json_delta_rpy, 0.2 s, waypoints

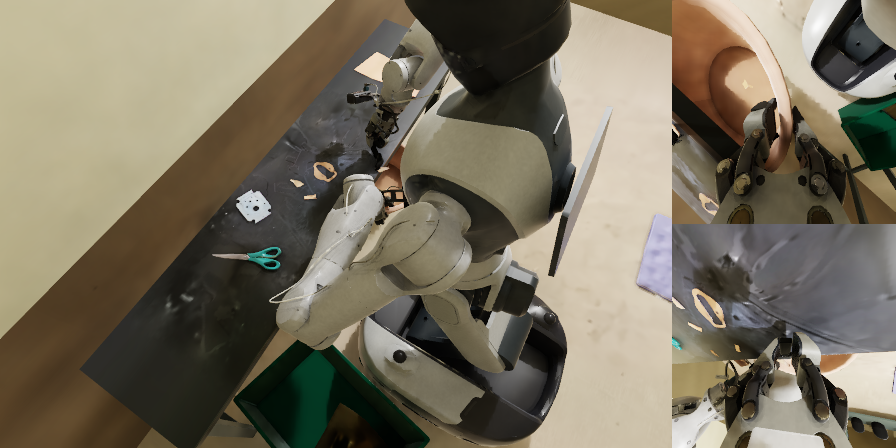R 293 -156 33, 18 24 -95, -39 -87 -29, 16. L 170 -25 -60, -11 -48 -87, -57 75 -34, 15. Camera -25 559 996, 25 -40 -88, -85 -53 0

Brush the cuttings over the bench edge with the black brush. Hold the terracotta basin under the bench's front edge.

{"right": {"position": {"x": -14.9, "y": -1.4, "z": 11.3}, "rotation": {"roll": 0.0, "pitch": 0.3, "yaw": 0.0}, "grip": 0.00}, "left": {"position": {"x": -0.1, "y": 0.2, "z": -0.1}, "rotation": {"roll": -0.1, "pitch": 0.0, "yaw": -0.1}, "grip": 0.00}}
